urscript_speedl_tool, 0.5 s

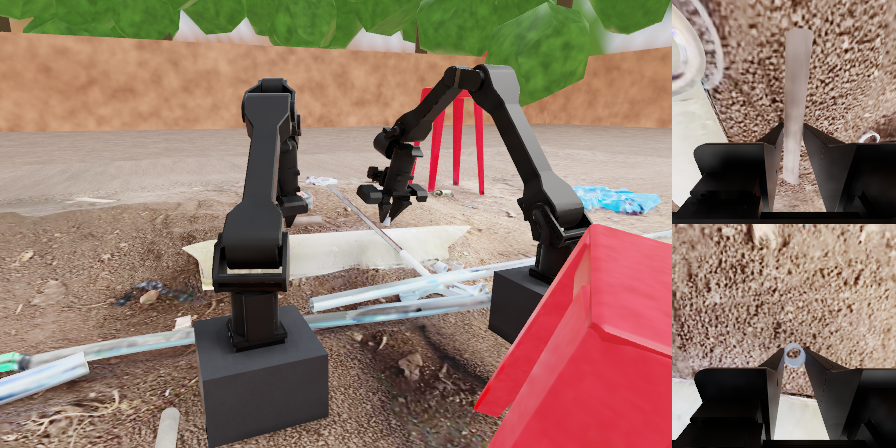R 130 278 1093, -20 95 24, 88 7 48, 18. L -117 266 1016, -1 98 22, -30 -21 93, 18. Camera 372, 0 26 97, 100 0 0

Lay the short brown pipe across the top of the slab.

speedl(in_tool([-0.061, 0.002, -0.106, -0.01, 0.01, 0.04]), a=5) # right
rq_move(255) # right
speedl(in_tool([0.001, -0.054, -0.089, 0.00, 0.00, 0.00]), a=5) # left
rq_move(255) # left
